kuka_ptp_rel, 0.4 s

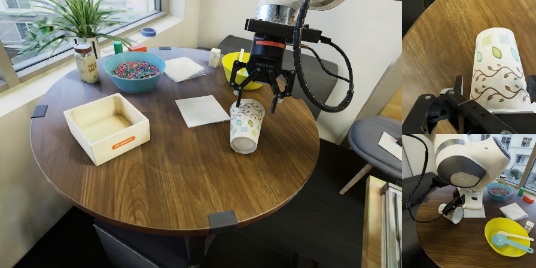R joints -28 8 21 -114 25 105 50, 520 42 80, -19 50 -84, 94 35 0, 78. Camera 423 511 400, 33 -67 -67, -85 -51 10

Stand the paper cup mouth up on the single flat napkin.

PTP_REL {A1 0.12, A2 -0.34, A3 -0.01, A4 -0.37, A5 0.05, A6 0.29, A7 0.19}
GRIP(77.7)
